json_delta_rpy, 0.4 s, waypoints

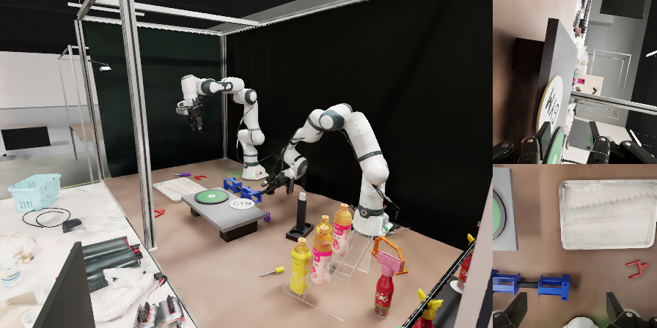R 502 -445 448, -15 -4 -99, 4 -100 3, 87. L 347 66 170, 99 8 -14, 12 20 97, 47. Camera 1284 1222 755, -56 -78 -28, -82 58 0

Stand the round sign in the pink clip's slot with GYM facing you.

{"left": {"position": {"x": -0.4, "y": -18.8, "z": -48.2}, "rotation": {"roll": 10.2, "pitch": -5.6, "yaw": -3.4}}}
